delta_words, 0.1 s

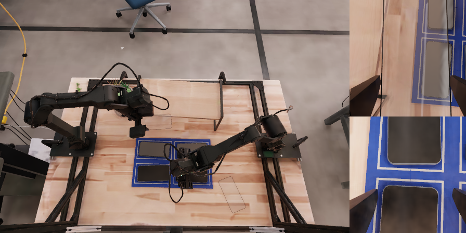R 26 980 176, -42 91 -2, -3 1 100, 78. L -113 829 358, 42 91 2, 6 0 -100, 71. Camera 1028, 1 91 42, 100 -1 0

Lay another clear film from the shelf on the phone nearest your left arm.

R tipaway 0 open 2 L left 2 down 35 near 59 tipnear 1 close 11
